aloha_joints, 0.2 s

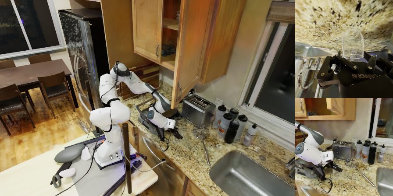R joints -113 -57 113 -147 155 143 -100, 472 -189 88, 65 -30 -70, 41 91 -1, 84. Camera -319 -803 1060, 51 67 -55, 80 -60 0
[-1.978, -0.997, 1.965, -2.573, 2.705, 2.502, -1.747, 0.99]

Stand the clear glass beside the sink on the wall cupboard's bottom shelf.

[-1.978, -1.000, 1.963, -2.570, 2.702, 2.498, -1.726, 0.99]
